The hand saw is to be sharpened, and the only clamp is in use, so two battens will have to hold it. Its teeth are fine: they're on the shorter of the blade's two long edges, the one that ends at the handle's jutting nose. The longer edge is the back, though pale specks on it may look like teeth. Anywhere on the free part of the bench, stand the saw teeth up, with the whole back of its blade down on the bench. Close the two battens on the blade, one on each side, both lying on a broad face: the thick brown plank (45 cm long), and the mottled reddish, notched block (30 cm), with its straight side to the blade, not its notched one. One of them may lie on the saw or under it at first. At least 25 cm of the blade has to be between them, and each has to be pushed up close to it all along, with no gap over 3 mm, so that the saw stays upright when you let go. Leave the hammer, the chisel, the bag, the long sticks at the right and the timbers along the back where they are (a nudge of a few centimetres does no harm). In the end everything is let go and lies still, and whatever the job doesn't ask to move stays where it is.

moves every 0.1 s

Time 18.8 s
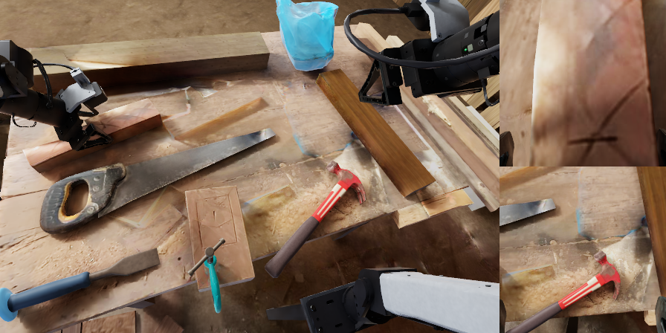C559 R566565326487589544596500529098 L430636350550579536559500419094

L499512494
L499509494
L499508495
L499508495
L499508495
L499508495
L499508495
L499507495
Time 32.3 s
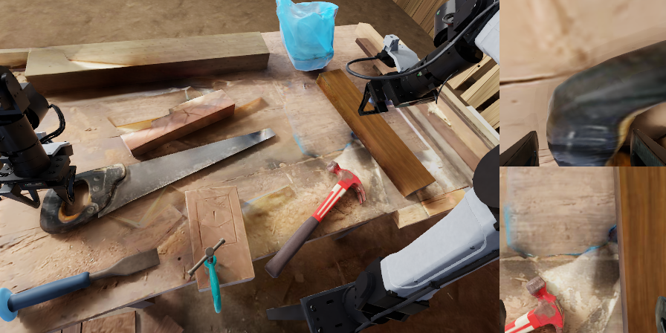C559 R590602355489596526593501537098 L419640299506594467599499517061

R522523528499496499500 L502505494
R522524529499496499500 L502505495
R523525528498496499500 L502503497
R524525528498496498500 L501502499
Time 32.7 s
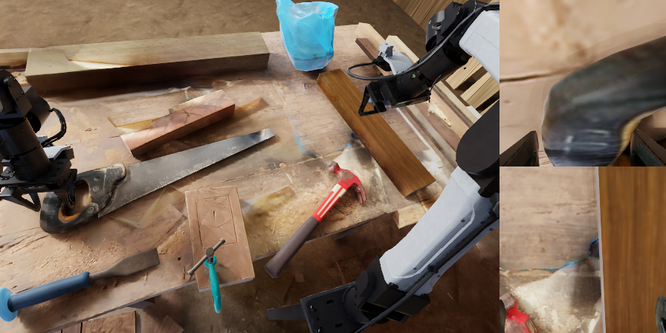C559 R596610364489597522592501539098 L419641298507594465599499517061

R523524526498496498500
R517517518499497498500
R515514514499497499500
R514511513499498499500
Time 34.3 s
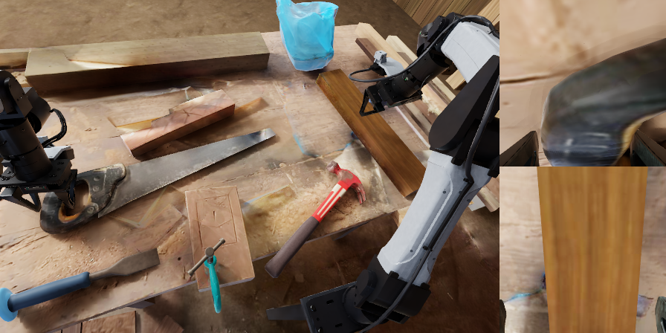C559 R605622375490598518590501544098 L419641298507593465599499517061

R505504501
R505504501
R505504501
R505504501
R505504501
R504503500
R502502500
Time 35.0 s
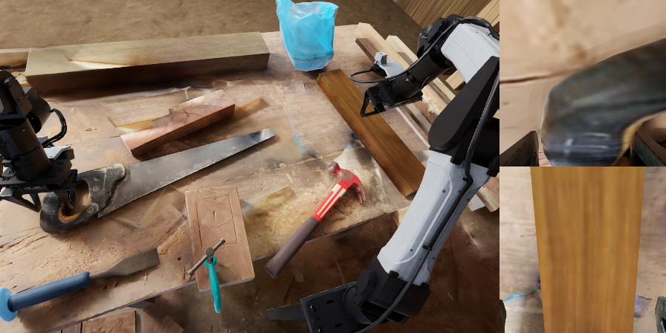C559 R606623376490598518590501544098 L419641298507593465599499517061

hold
hold
hold
L500500500500500500460
L500500500500500500460
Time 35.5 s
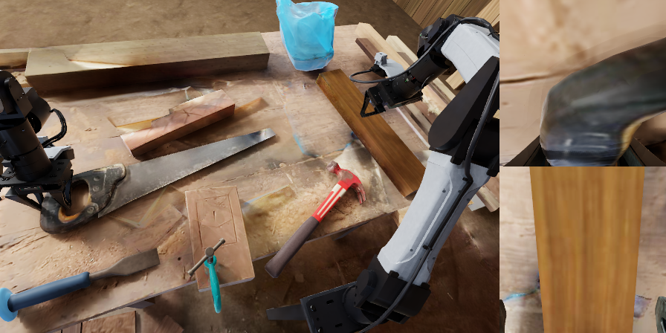C559 R606623376490598518590501544098 L420641298507593465598499517045

L500500500500500500460
L500500500500500500460
L500500500500500500460
L500491500507500502490
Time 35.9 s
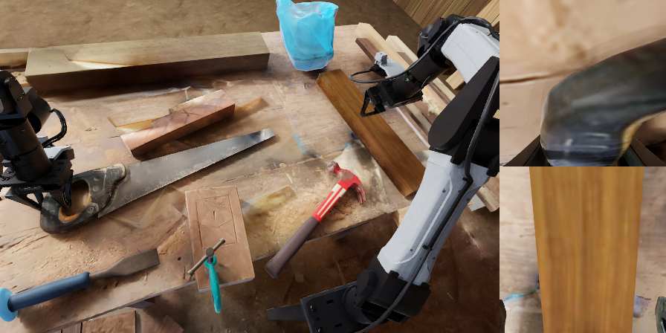C559 R606623376491598518590501544098 L420641298507593465598499517045

L500483500514499504490
L501476500518499506490
L501471501520500507490
L501468504522500509490
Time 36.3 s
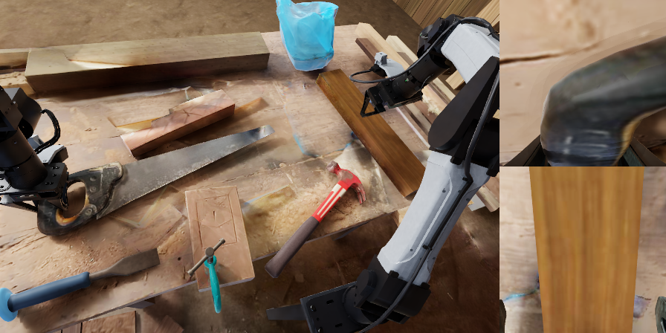C559 R606623376490598518590501544098 L419640297502598478598503519045

L502466507523500511490
L504465509524499512490
L506465511525499513490
L506465511525498513490
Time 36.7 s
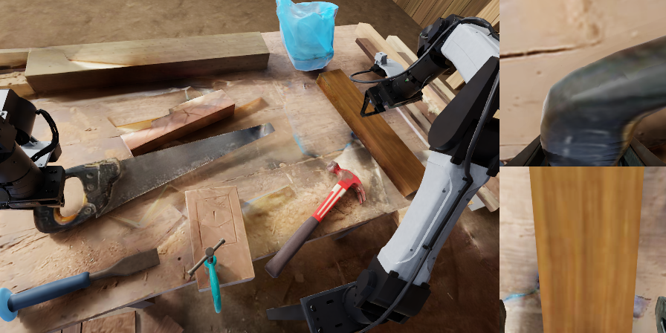C559 R606623376491598518590501544098 L419635297487599502597513521045

L505465511525497513490
L504467512526497513490
L503467513526497514490
L503469513526496514490
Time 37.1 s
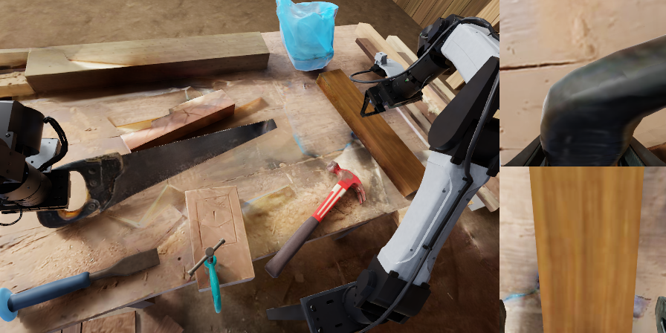C559 R606623376491598518590501544098 L421632299473593523595521525045

L503469514526496514490
L502469514526495514490
L501469515527495514490
L500470515527494514490
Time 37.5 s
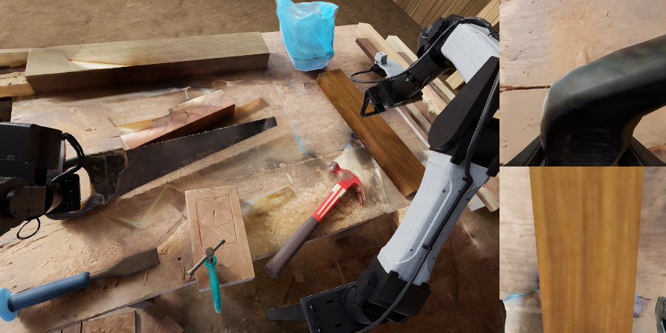C559 R606623376491598518590501544098 L422630302459581543591529531045

L500470513527494514490
L500471512526493514490
L500471511526493514490
R502511501 L498473511526493514490
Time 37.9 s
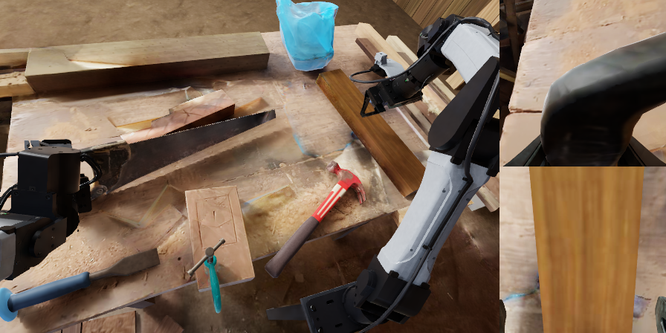C559 R606623376491598518590501544098 L423628305449564557586533539045

R504522502 L495476510525492514490
R504531501 L493484508519492514490
R502537495496500501500 L493489504513492513490
R501531493495500501500 L494488504510494510490
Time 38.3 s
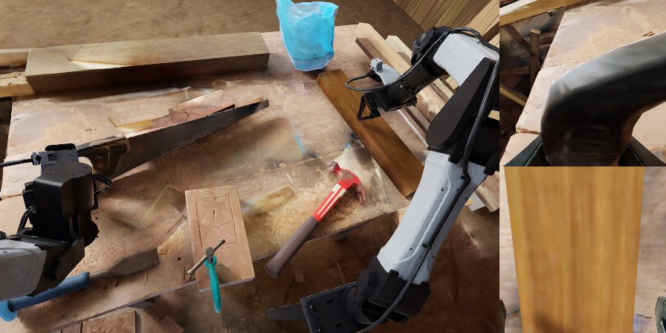C559 R607630378491598519590500544098 L422627308439543567579536550045

R500525493497500501500 L496485504508495507490
R500521494 L496487504506496505490
R500520494 L498489504505496504490
R500517494 L498490504505497503490
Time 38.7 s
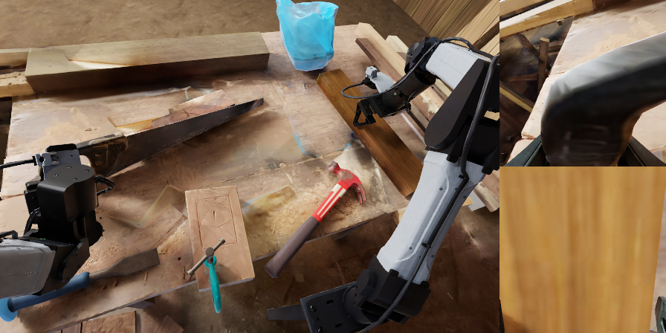C559 R607635378491598519590500545098 L421626309435537567576538553045

R500516494 L499490503504497503490
R499515493 L499491503504497503490
R499512493497501501500 L499493503503497503490
R500509494 L499494504502498503490
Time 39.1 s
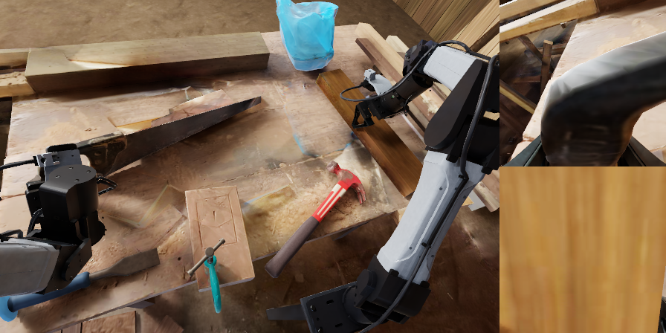C559 R607637378491598519590500545098 L421626309434536566575538554045

R500508495 L499495504501498504490
R500507495 L500497504500498504490
R500506495 L500498504499499505490
R500506495 L500498504498499505490
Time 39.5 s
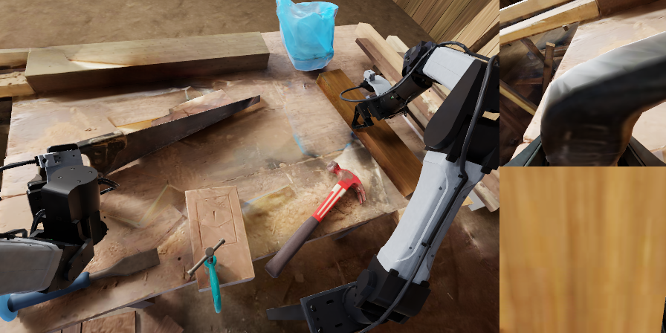C559 R607638377491598518590500545098 L420626310433533566574538555045

R500506495 L500498504498499504490
R500506495 L501498503498499504490
R500506495 L501498503498499503490
R500506495 L500498503498499503490
R500506495 L500498503498499503490
R500506495 L500498503498499503490
R500506495 L501498503498499503490
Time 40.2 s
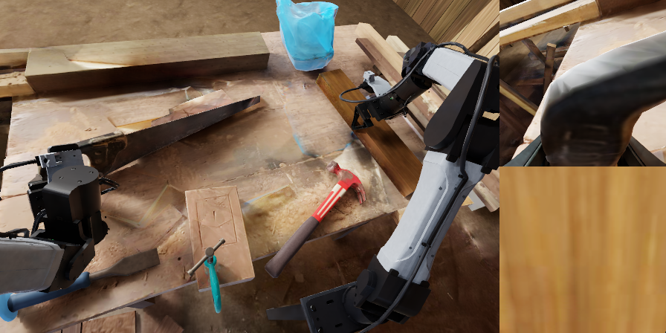C559 R607638377491598517590501544098 L420626310433533566573539556045

R500504497 L501498503498500503490
R500502499 L500498503498500503490
L500498502498500503490
L501498503
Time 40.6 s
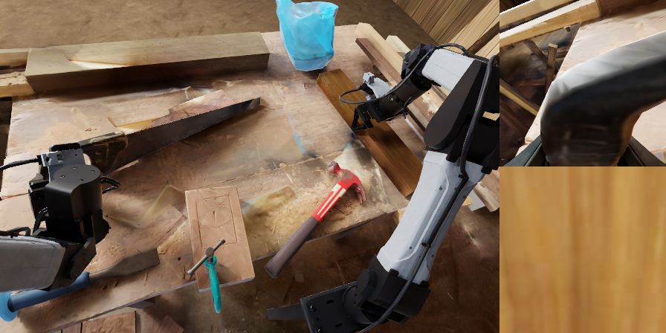C559 R607639376491598517590501544098 L420626310432533566573540555045

L501499502
L501499502
R500500500500500500460 L501499502500500502490
R500500500500500500460 L500499502
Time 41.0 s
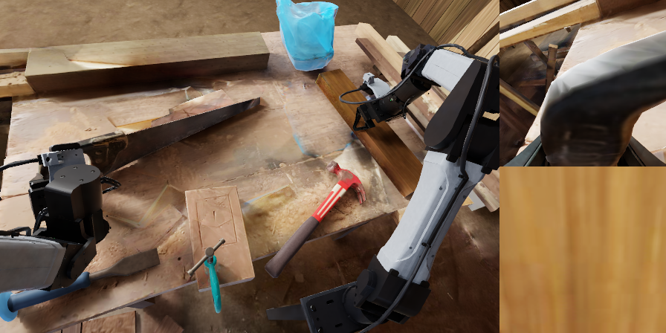C559 R607639376491598517590501544084 L420626310432532566573540555045

R500490498500500500460 L500499502501499502490
R500481496500500500460 L500500501
R501466495500500500460 L499500501501499502490
R503452494 L499500501502499502490
